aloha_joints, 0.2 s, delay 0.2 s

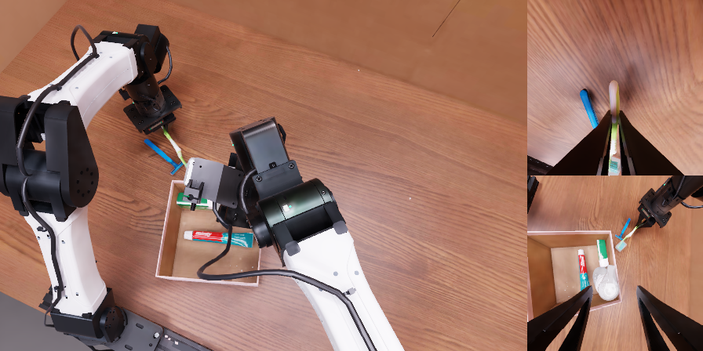R joints 46 106 95 -48 -16 -55, 293 114 201, 15 53 -83, 94 18 29, 56. L joints 15 130 101 -66 0 -47, 400 349 38, -8 -4 -100, 88 -48 -5, 9. Camera 152 -3 760, 31 13 -94, 39 -92 0
[0.257, 2.265, 1.763, -1.157, 0.008, -0.824, 0.10, 0.808, 1.850, 1.657, -0.843, -0.271, -0.961, 0.61]

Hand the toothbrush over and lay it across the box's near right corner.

[0.378, 1.842, 1.435, -1.174, 0.163, -1.309, 0.00, 0.978, 1.689, 1.249, -0.185, -0.090, -1.357, 0.56]
